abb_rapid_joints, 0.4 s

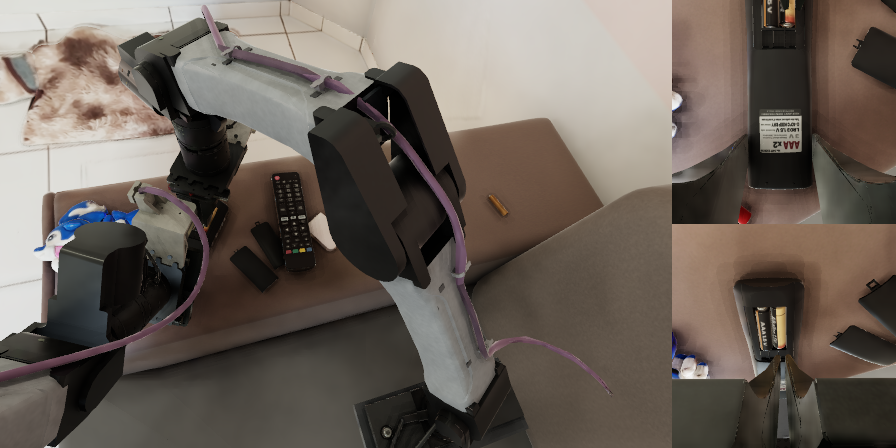R joints 32 132 110 -69 0 64, 344 24 48, -2 -1 -100, -52 -85 2, 3. L joints -29 81 22 15 2 2, 266 80 19, 61 -38 -69, -52 -85 0, 45. Camera 55 1 586, 38 -26 -89, -29 -95 16
T_ROB_R: MoveAbsJ [32.2,132.3,110.3,-69.4,-0.2,63.7], vmax, fine, tool0;
T_ROB_R: g_MoveTo 3.4;
T_ROB_L: MoveAbsJ [-28.6,80.6,21.7,14.8,2.1,2.1], vmax, fine, tool0;
T_ROB_L: g_MoveTo 45.5;

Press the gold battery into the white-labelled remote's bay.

T_ROB_R: MoveAbsJ [31.6,132.0,112.1,-70.4,-0.8,63.6], vmax, fine, tool0;
T_ROB_R: g_MoveTo 3.6;
T_ROB_L: MoveAbsJ [-28.2,80.7,21.7,14.2,2.6,2.0], vmax, fine, tool0;
T_ROB_L: g_MoveTo 0.0;
